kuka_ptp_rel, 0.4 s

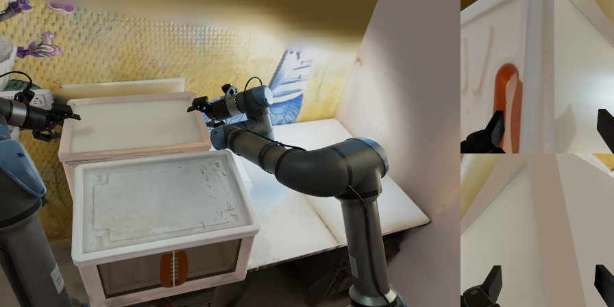R joints -68 -127 -75 -21 121 47, 791 -68 278, 39 70 -59, -3 -63 -77, 88. L joints -64 -111 -92 -57 38 -1, 725 359 277, 44 -66 -60, 15 -61 78, 88. Camera -257 15 1043, 73 -17 -66, -12 -99 11

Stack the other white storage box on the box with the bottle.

R: PTP_REL {A1 0.13, A2 -0.07, A3 0.09, A4 -0.01, A5 -0.19, A6 0.13}
L: PTP_REL {A1 -0.12, A2 -0.06, A3 0.13, A4 0.12, A5 0.08, A6 -0.28}
